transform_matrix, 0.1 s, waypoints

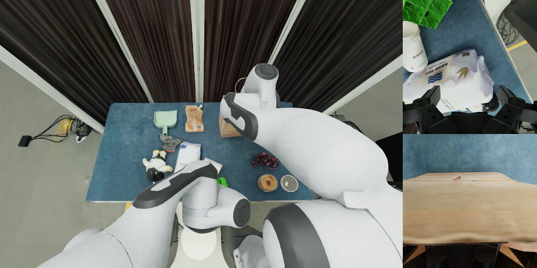R 615 -187 180, 15 1 -99, -10 99 -1, 56. L 267 23 134, 27 43 -86, -85 53 0, 85. Camera 200 -18 870, 39 3 -92, 4 -100 -1
right matrix: -0.984 -0.104 0.147 0.615 -0.104 0.995 0.008 -0.187 -0.148 -0.007 -0.989 0.180; gripper: 0.056
left matrix: -0.458 -0.847 0.269 0.267 -0.729 0.531 0.432 0.023 -0.509 0.002 -0.861 0.134; gripper: 0.085

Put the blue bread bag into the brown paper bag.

right matrix: -0.985 -0.106 0.138 0.616 -0.105 0.994 0.012 -0.186 -0.139 -0.003 -0.990 0.162; gripper: 0.057
left matrix: -0.458 -0.847 0.269 0.267 -0.726 0.531 0.436 0.023 -0.512 0.005 -0.859 0.135
